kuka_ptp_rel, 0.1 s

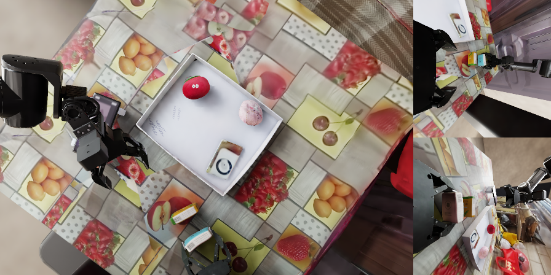R joints 3 -42 71 -63 -17 -47 10, 178 -103 30, 34 87 -35, 93 -36 0, 69. L joints -13 60 -64 -97 12 -17 -52, 201 119 127, -30 -77 -56, -93 36 0, 89. Camera 372 33 937, 2 1 -100, 65 -76 0

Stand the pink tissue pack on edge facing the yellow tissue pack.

R: PTP_REL {A1 -0.08, A2 0.57, A3 -0.02, A4 1.11, A5 -0.08, A6 -0.59, A7 0.29}
R: GRIP(55.6)
L: GRIP(89.6)
